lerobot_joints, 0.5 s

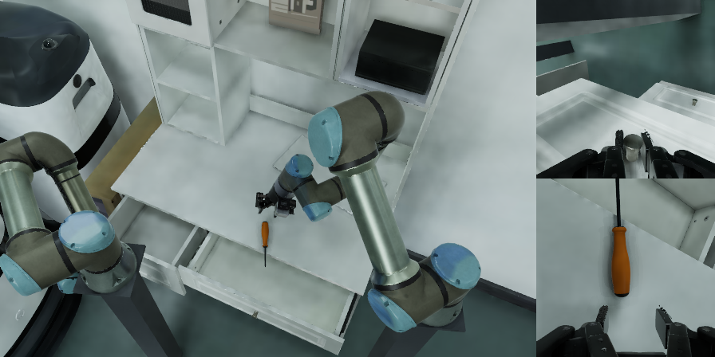R joints 125 -42 120 -183 -76 33, 334 31 81, 4 33 -94, -8 94 32, 52. L joints 126 8 127 -211 -130 54, 175 522 -139, 23 -63 -74, 27 77 -57, 20. Camera -522 -57 1482, 58 6 -81, 10 -99 0
{"right_j1.pos": 124.9, "right_j2.pos": -41.5, "right_j3.pos": 120.4, "right_j4.pos": -182.5, "right_j5.pos": -76.4, "right_j6.pos": 33.5, "right_grip.pos": 59, "left_j1.pos": 126.4, "left_j2.pos": 7.7, "left_j3.pos": 127.4, "left_j4.pos": -211.0, "left_j5.pos": -130.5, "left_j6.pos": 53.6, "left_grip.pos": 23}

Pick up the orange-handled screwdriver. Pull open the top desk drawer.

{"right_j1.pos": 129.2, "right_j2.pos": -42.8, "right_j3.pos": 116.3, "right_j4.pos": -171.6, "right_j5.pos": -83.2, "right_j6.pos": 35.0, "right_grip.pos": 100, "left_j1.pos": 126.4, "left_j2.pos": 7.7, "left_j3.pos": 127.4, "left_j4.pos": -211.0, "left_j5.pos": -130.5, "left_j6.pos": 53.6, "left_grip.pos": 0}
